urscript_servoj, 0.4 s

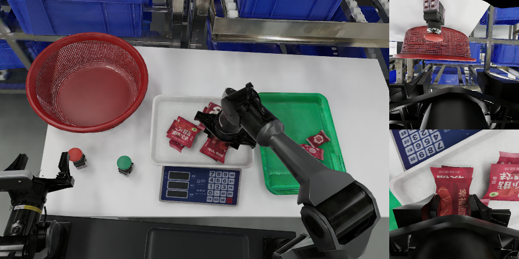R joints 34 98 -72 0 66 56, 276 -113 146, 8 2 -100, 37 93 4, 38. L joints 3 0 3 6 21 -9, 174 320 149, 95 12 -30, -14 99 -5, 86. Camera -26 4 857, 41 -6 -91, 7 -99 10
servoj([0.5917, 1.7143, -1.2583, 0.0010, 1.1488, 0.9724]) # right
rq_move(142) # right
servoj([0.0457, -0.0008, 0.0452, 0.1001, 0.3656, -0.1503]) # left
rq_move(0) # left

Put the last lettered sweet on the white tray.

servoj([0.6062, 1.7600, -1.2653, -0.0051, 1.1484, 0.9960]) # right
rq_move(158) # right
